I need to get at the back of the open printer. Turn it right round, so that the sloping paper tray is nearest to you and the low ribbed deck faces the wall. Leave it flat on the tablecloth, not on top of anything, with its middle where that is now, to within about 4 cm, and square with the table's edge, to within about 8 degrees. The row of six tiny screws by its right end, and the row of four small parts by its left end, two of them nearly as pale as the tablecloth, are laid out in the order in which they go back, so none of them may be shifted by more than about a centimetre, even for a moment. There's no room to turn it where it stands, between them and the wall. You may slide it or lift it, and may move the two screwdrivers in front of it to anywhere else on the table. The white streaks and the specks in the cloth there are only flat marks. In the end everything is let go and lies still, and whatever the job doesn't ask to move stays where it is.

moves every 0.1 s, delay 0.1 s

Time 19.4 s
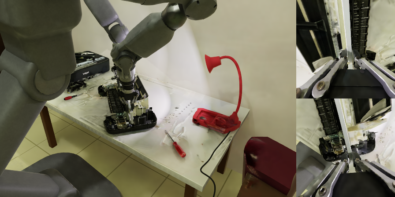C532 R476661471502598517599496511015e533527424 L459662536495600499401494487014e415510545

R454501491496514504500 L521496503500514497500
R453501495497513504500 L522496502500514497500
R453500498497513505500 L522496502500515498500
R454499501497514505500 L521496501501515498500e501507499
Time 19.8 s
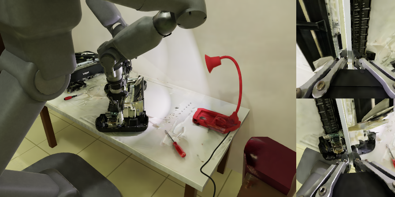C532 R464661470505599513599496489014e528535429 L463662537495600500401495509014e416512545

R457499504497514505500 L520495502501515498500e497509501
R458500505497514505500e482530507 L520496498500514498500
R459500508498514504500e481530506 L521496497500514497500
R459499509498515505500 L521496495500515497500e501507499
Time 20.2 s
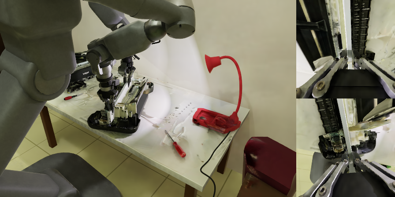C532 R453661472506599508594497467014e522544434 L468661538495600502405495531014e417514544

R459499510498514506500 L518496495500515498500e498509500
R466499511499513505500 L517497494499512498500
R468499511499511504500 L517497493499511498500
R474498509499508504500 L515497494499508498500
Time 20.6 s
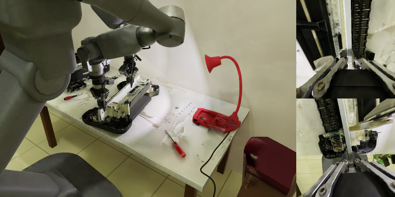C532 R443661476505600504585498448014e516552437 L472661537496600503414495550014e418516543

R478498507500505504500 L512497495499506498500e493510503
R484498504501503503514 L509496498499503498514e488512506
R487497502501500503514 L508495497499499498514
R488487500501499503510e501492507 L507486498500499498511
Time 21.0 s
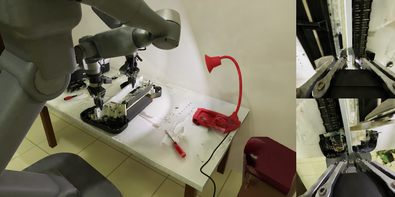C532 R439660479504600503581499442021e513554438 L474661536496600502418496557020e416518544

R491478499e504487508 L504478500
R493465500 L504464501e482486511
R493457499 L503455501e477484513
R494471501 L505469499
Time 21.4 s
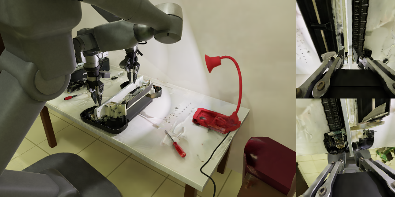C532 R438650478503600503581499442027e515550440 L474651536497600503417495556027e413515546

R494489501 L505488498
R495499498
R495499498
R495499498
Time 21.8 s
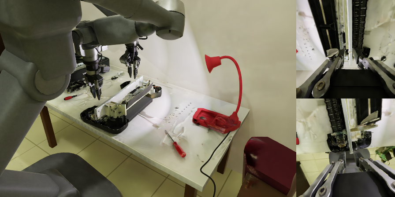C532 R437645479503600504582500442027e516547441 L475646536498600503417497556027e410512548

R495499498
R496500499
R497500499
R498500499
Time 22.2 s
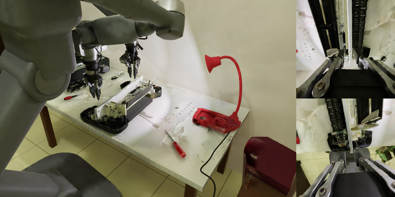C532 R436645479502600504582501442027e516547441 L475646536498600502417497556027e410512548

hold
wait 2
R507500501 L493499500
R515499503500499499500 L486498500500499500500
R529498506 L475498500500498501500
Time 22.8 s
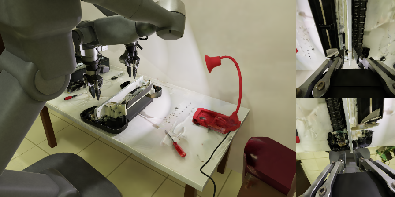C532 R437645479501600504582501443027e517547440 L474645536498600502417497555027e408512549

R536497508501498499500e518477490 L467498500
R535498508e517477490 L469499500500499501500e472498510
R537498508501499498500 L470499497499498500500e472500509
R538498507501498498500 L470498494
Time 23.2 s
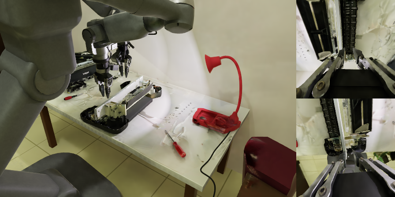C532 R449644481501600505584502445027e523540436 L463644537497600502415496553027e399510552

R541498508 L468497495500499500500
R539498512502499498500 L470498489
R539498517 L471499481500500500500
R534499516 L475500480
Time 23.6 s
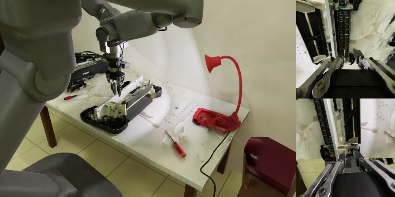C532 R462644485502600506585502448027e528535431 L451643534498600502414497551027e389508555

R530499523502500498500 L478500476e485506502
R526499529503500498500 L480500472e488508502
R525499531503501498500 L481501467
R523499532503501498500e496505505 L482501468
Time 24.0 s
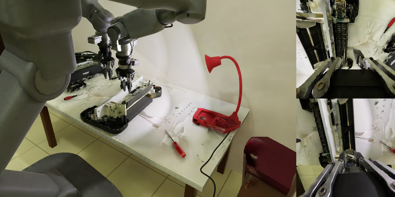C532 R473644493503600509586502448027e529532430 L443643525498600503414497550027e384509556

R523499534503500497500e495507506 L481501469
R520500533 L480502469
R515501535502501498500 L485503467
R513502537503501498500 L490504465e506517498
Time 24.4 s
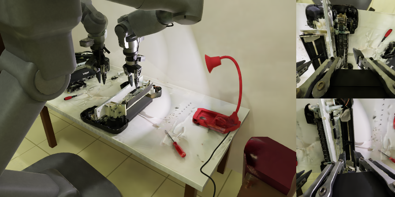C532 R480644506506599511586501449027e527533433 L437643513498600503414497550027e384511555

R510502534 L494504467e508518498
R505503534 L501505467
R499504537502500498500 L506506466
R494505537502500498500e481512522 L507506466
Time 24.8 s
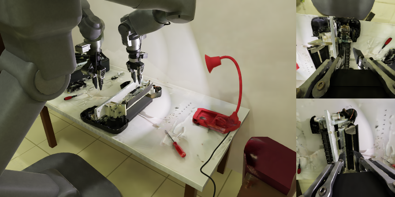C532 R483645519507599514586501448027e523535441 L436645501498600503414497550027e388517554

R494506531e481513519 L506506470
R494506525501501500500 L505505476
R496504521 L504505481
R498504517501500499500 L504504485
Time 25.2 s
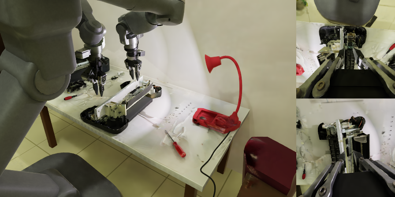C532 R480647530508598516586501448027e516538448 L438646490498600502414497551027e396523552

R498503515 L503503488
R499502510 L503502492e503509497
R499502508 L502503494e502509497
R500501508501501499500 L503503494
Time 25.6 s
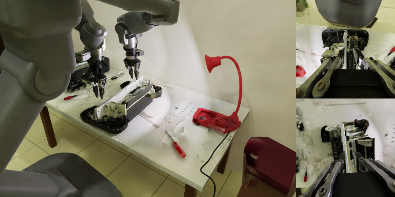C532 R479648535508598516586501449027e513539452 L439647485497600502414497551027e400526550

R499501508 L503502494
R499501508 L503502494
R499502508 L503502494
R500501506 L502502496
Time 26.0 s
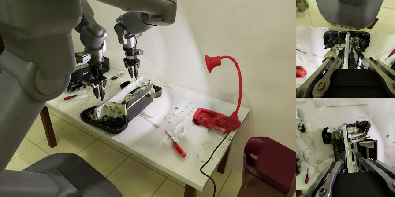C532 R478649538509598517585501448027e511539454 L440648483498600502414497551027e401528549

R501500503 L501501498
R501500502
hold
hold
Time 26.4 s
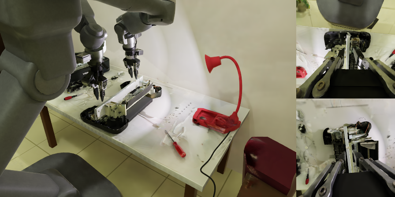C532 R478649539509598517585501448027e510540455 L440648482498600502414497551027e402529549

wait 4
R499508501501499499500 L500509499500499500500
R498515502 L498517497
R498525499 L497526498
R500529499 L497530499
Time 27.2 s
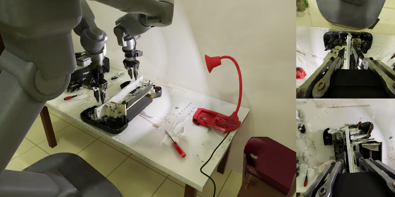C532 R477653540510598519586501449027e508541455 L440652481498600502414497550027e402532548

R501527497499500500487 L498527500500500501487e495522494
R501523497499500500487 L498523500500500501487e494520495
R503513497499502500491 L496512501499501501490
R504505496499503500500 L494504503499503500500
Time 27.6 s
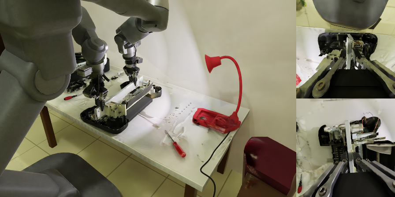C532 R477662540509598518586501449016e505545456 L439662481497600502414496551017e401538545

R506500495499505500500 L490500507500504500500
R507499494499507501500 L486500507500506500500
R511499491498509501500 L480500511500508501500
R514500488497510501500 L476499514500510502500
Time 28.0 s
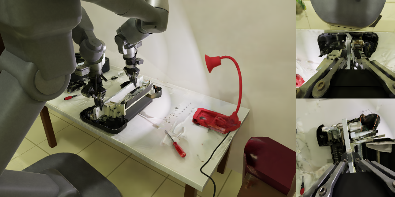C532 R478662539509598516582502443015e505547455 L438662483499600501418499557015e399537547

R516500486497513501500e505510488 L474499517501512502500
R517500485497515501500e505512487 L476499518501514501500e485486509
R515501484497516501500 L475500519501515502500e484486509
R515501484497516501500 L475500521500514502500
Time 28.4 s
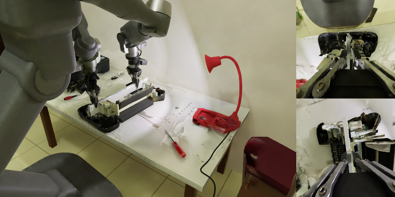C532 R481661536509599512570502429016e506549452 L431661489500600502430498571015e395531550

R514502483497516501500 L476500522500514502500
R514502482497516501500 L476501525501514502500
R512502481497516502500 L478501525501515502500
R511503480497516502500e506511483 L480501526501514502500
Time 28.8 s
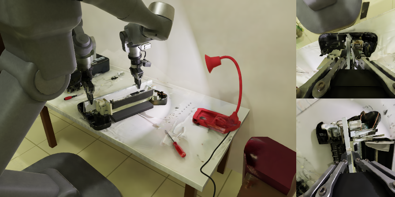C532 R483660532508599508553502415016e508551449 L425661497500600501447499585016e390524553

R511503480498515502500e505513482 L482501527502514502500
R509503480498516502500 L483501528502514501500
R508503479497516502500 L485501530501514501500e487485504
R506502480497515503500 L486501531501514502500
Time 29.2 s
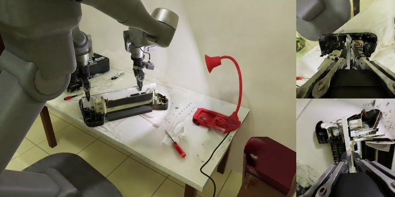C532 R485660528506600505533503406016e509555443 L421661506501600501467499594016e388517554

R505502480498515503500 L489501533502514502500
R504502480498516503500 L491501535503514501500
R503503480498516503500 L492501536502513501500
R501503479498515503500e502513480 L493501537502513501500
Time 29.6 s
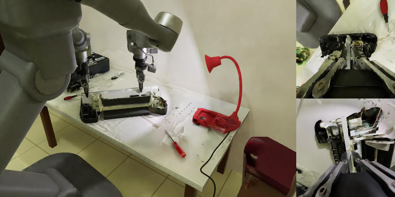C532 R486659523503600504512503401016e511557438 L419661515501600501488499599016e386511555

R500503478498515503500e501515478 L496501539503514501500
R498504479498515504500 L497501538503514501500
R497504480498515504500 L500500537503514500500
R496503481499515504500 L501500538503514500500
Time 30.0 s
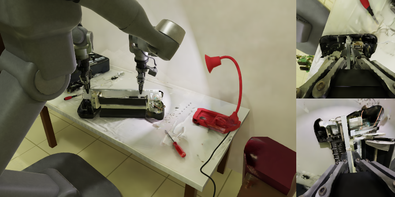C532 R487659519499600503490503401016e512561431 L419661526501600500510499600016e387506555

R495503480499515503500 L503500538502514501500
R494503480499515503500 L505500538503514501500
R492503481499515504500e494517476 L509499539503514500500
R492502483500514504500e492518476 L510499535502513499500
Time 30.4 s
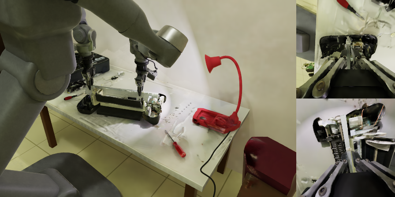C532 R486659515497600505469503405016e513564424 L421661536501600500531500595016e391502554

R492503486499509504500 L507499528503507499500
R492503487499507503500 L506499525503506500500
R492502488499508503500 L507499522502508500500
R492503488499508503500 L509498524503507499500
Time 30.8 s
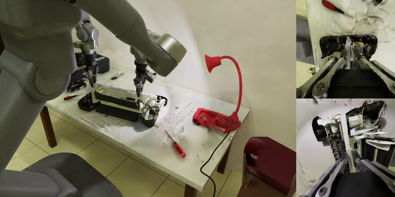C532 R485659512495600507455504411016e510569418 L424661543501600500544500590016e394500553

R493503490499505502500e492511490 L507498520503504499500
R493503490499503502500e491511491 L505498517502504500500
R491503490499504503500 L505499516502504500500
R491503490498504503500 L506499518503504499500
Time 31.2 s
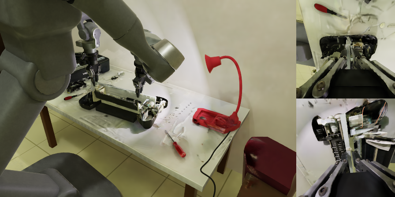C532 R485659511494599508449504414016e508572414 L426661546501600500550500586016e397499552

R492503490498504502500 L507498517502504499500
R493503491499504502500 L507498516502503499500
R493503491499503502500 L507498517502503499500
R494503492 L505498514
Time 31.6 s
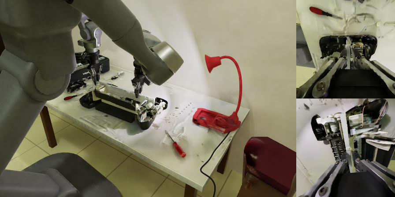C532 R484659510493599509444504417016e508573412 L427661549501600500555499584016e398499552

R494503493e495505497 L504498512
R494503493e495505497 L504498511
R494503493 L503498511
R494503493 L503498511
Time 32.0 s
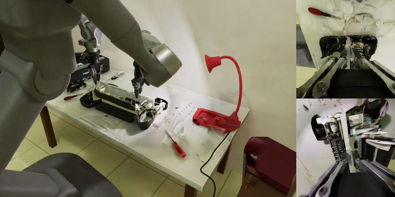C532 R484659510493599509443504418016e506574411 L428661549501600500556500583016e399499552

R495503494 L503498510
R496502495 L503498509
R496502496 L502499508
R497502496 L502499507
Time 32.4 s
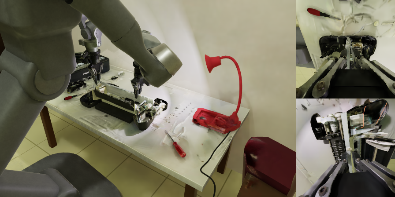C532 R483659509493599509443503418016e507574411 L428661551502600501556498583016e399498552

R497502497 L500499503
R498502497 L500500502
R498502497
R498502497
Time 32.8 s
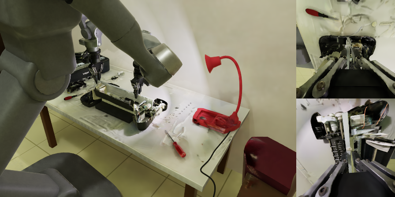C532 R483659509492599508443503418016e506574411 L429661551502600501556498583016e399498552

R498502497
R498502497
R498502497
R498502497
R498502497
R498502497
R500502499 L501500503
R501502502 L503500505
R505501507499502500500 L507500510501502500500
R509500513 L510500514
R514498520501502500500 L512500516
R518496524 L512500516
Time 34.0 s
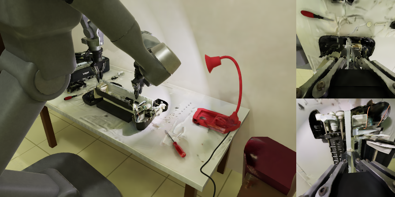C532 R484661510491599506442500419016e506574414 L431660556502600503557497582016e401498551

R521494528502502498500 L513500516
R524493530502501498500 L513500515
R525492532503501498500 L513501513
R526492532503502497500 L513501512
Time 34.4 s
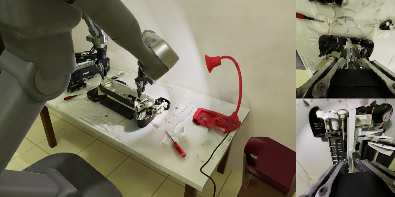C532 R487661517490599505442498419016e505572421 L436660565502600503557496582016e403499551

R526492532503501497500 L513502512
R525492532503501498500 L513502513
R525491531503501498500 L513502513
R525492531503501498500 L514501513e500512501
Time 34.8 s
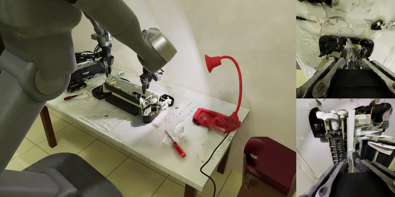C532 R493661525490599505442498419016e504570429 L442660572502600503557496582016e405502550

R525492531503501498500 L513501513e499513501
R525492531502501498500 L513502513
R524491530502501498500 L512502512
R523491529503502497500 L512502511
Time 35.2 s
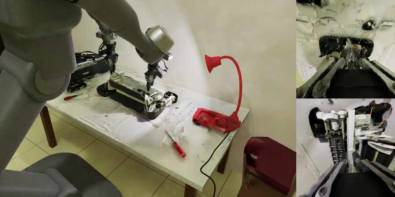C532 R499661533490599505442498419016e502566438 L447659580502600503557496582015e406505550

R519492524503501498500 L509502506
R515492519502501498500 L506503502
R511491514502501498512 L502502496498501501512
R509490511503500498512 L500501493498501501512e494504502
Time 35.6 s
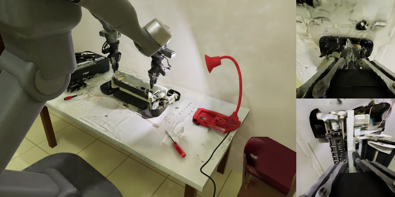C532 R503660538490599505441499419017e500563445 L451659585502600504557496582017e408508549

R507482509503500498509 L499492492498501500509e490494504
R506474507 L497484489
R506462507 L497471489
R507453508 L497463488
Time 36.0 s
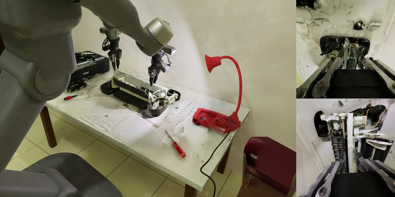C532 R504654539491599506441499419027e502562444 L452653586503600504558495581026e405504550

R507466509 L495477489
R507484509 L495496488497500502500
R506495505 L492506487497500502500
R506496505 L494505489
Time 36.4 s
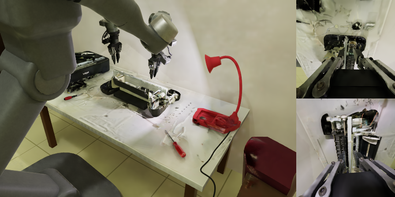C532 R504645540491599507441500419027e506559442 L452644586503600504558495581026e403497550

R506495505 L495504489
R506495505 L494504489
R504496505 L496504492
R503497503 L497503495
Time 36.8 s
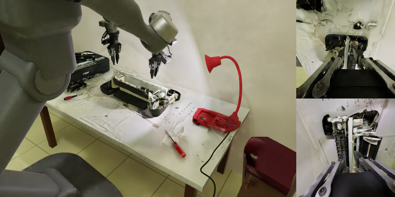C532 R505645540492599507441501419027e506559442 L451645584502600503558496581026e403497550

R501498502 L499501497
hold
hold
hold
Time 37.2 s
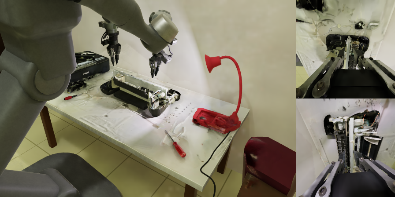C532 R505644541492599508441502419027e506559442 L451646583502600502558497581026e403496550

hold
R498493498502500501517 L499492498501500498517
R497485496504500502517 L497485496503500496517
R495475492507500504528 L495474494505500493529
R492467490510500505520 L493467489506501491520
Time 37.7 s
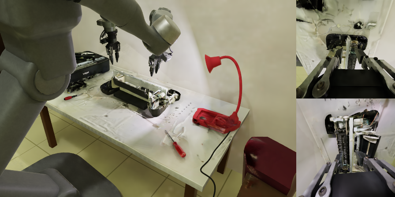C532 R505640540491599512441504419044e508560438 L450641583507600506557492582042e399492551

R493471491509500504513 L493470489504501492513
R494479492507500503500 L495478488503501495500
R495490495503500502500 L498489494
R498498497 L499496497
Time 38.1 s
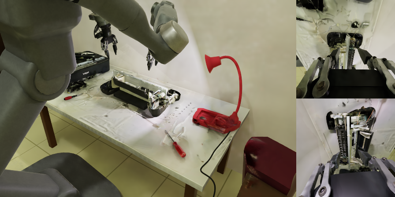C532 R503629538486596523441511420060e513562428 L448630580516598512556481581058e388482551

R498501499
R498501499 L500500502
R498501499
R498501499
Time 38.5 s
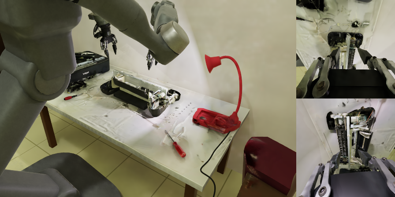C532 R503628537486596523440511420060e513562427 L448630579516598512556481580058e388481551

hold
hold
hold
hold
